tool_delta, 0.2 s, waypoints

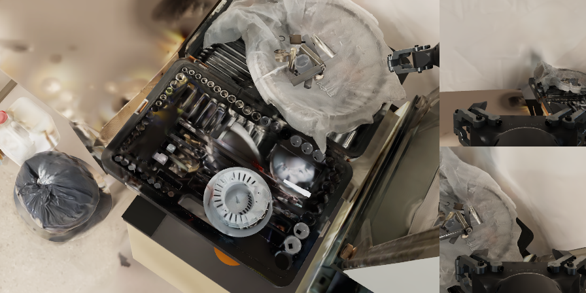R 446 638 418, 21 84 50, 94 -31 13, 103. L -335 635 266, 60 24 76, 78 -1 -62, 103. Camera 870, 14 93 34, 99 -15 0

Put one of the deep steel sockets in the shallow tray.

R495510503497498493500
